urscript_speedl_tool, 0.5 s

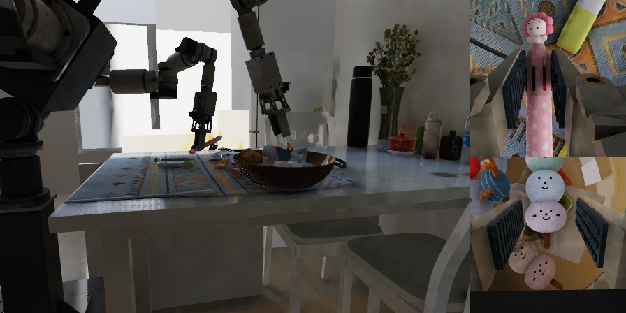R 114 65 745, 32 94 10, 31 0 -95, 37. L -122 139 1029, -13 97 -22, -64 9 76, 16. Camera 214, 0 17 99, 100 0 0

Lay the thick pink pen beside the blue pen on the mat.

speedl(in_tool([0.000, 0.000, 0.000, 0.00, 0.00, 0.00]), a=5) # right
rq_move(134) # right
speedl(in_tool([0.112, 0.173, 0.058, -0.47, 0.54, 0.69]), a=5) # left
rq_move(253) # left
